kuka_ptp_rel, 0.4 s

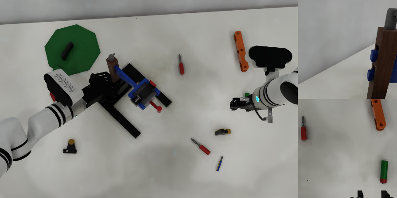R joints 38 74 -137 -78 73 58 42, 360 -279 70, 13 10 -99, -14 -98 -12, 33. L joints -38 -106 146 31 -6 35 -47, 470 54 79, 57 -66 -49, -76 -65 0, 20. Camera 111 -3 1038, 29 -3 -96, -9 -100 0

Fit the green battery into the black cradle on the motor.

R: PTP_REL {A1 4.30, A2 2.15, A3 -0.43, A4 7.96, A5 2.64, A6 4.44, A7 -1.21}
R: GRIP(33.2)
L: GRIP(0.0)
